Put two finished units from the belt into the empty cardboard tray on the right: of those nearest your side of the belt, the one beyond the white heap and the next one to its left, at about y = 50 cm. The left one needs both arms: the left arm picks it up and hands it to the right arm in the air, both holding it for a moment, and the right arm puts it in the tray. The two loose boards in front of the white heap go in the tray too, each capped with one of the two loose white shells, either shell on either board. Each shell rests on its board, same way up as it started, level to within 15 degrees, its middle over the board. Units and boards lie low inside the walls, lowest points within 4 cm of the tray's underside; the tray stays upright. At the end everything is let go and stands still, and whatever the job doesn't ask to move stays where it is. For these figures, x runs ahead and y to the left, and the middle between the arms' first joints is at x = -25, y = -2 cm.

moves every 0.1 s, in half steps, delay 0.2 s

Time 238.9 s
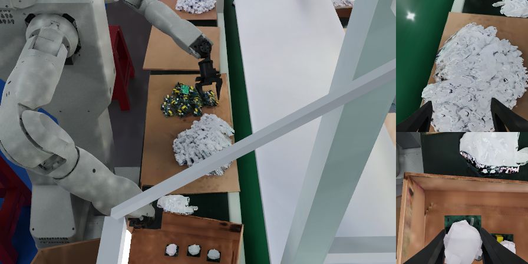C546 R463821449504590544599500490035e404681409 L516806585513562422401500483062e429756700

R494566486
R490560496
R494550502
R498528504
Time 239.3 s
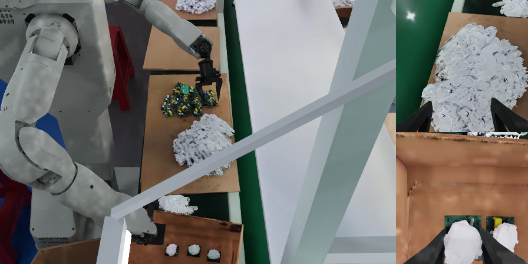C546 R464831441506590543599499488035e400691408 L516806585513562422401500483062e429756700

R500522502
R498524500
R504522500
R498522504
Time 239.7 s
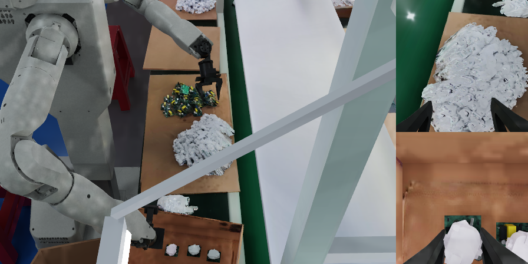C546 R463837442505590544599500488035e396700407 L516806585513562422401500483062e429756700

R496520506
R500518502
R500516502
R500516502
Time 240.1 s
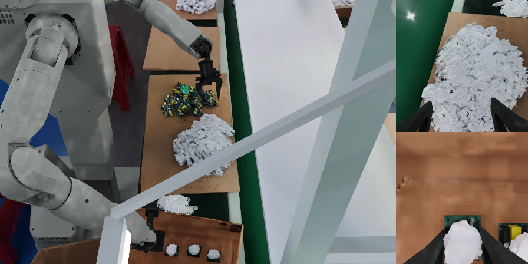C546 R463840442505590544599500488036e394706407 L516806585513562422401500483062e429756700

R502508502502502500519
R502504502502502500519
R500500502500500500513
hold
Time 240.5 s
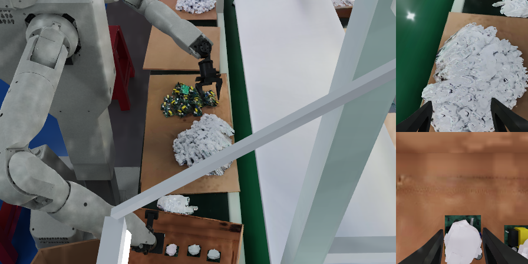C546 R463843442505590544599500487046e392710407 L516806585513562422401500483062e429756700

hold
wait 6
R502474500
R502450500
R502454494
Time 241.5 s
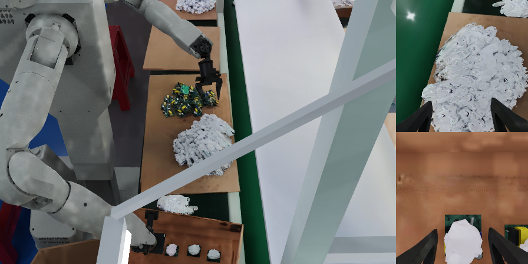C546 R463843442506589544599500487053e393708407 L516806585513562422401500483062e429756700

R510448486
R508460494
R506444494
R510452494
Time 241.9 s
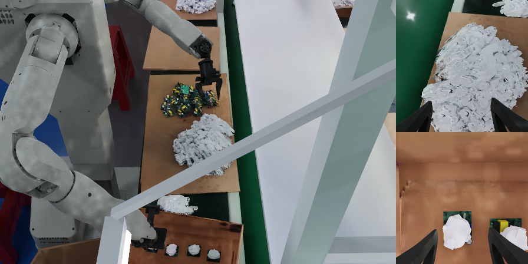C546 R464834441506590544599500486053e399696407 L516806585513562422401500483062e429756700

R528436482
R544422477
R548416469
R556414463
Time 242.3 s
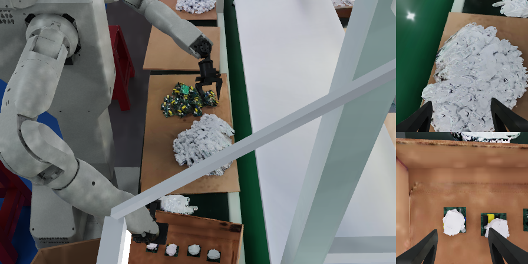C546 R467823440505589544599501487053e403684409 L516806585513562422401500483062e429756700

R538448478
R516482488
hold
R490506502
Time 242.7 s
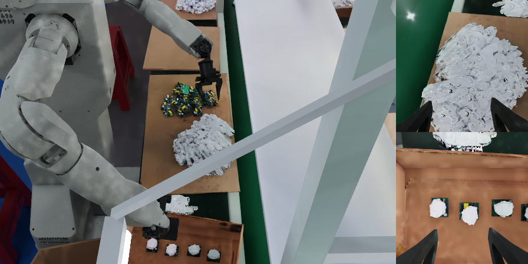C546 R476810434506590543599499487053e406675411 L516806585513562422401500483062e429756700

R494504504
hold
hold
hold
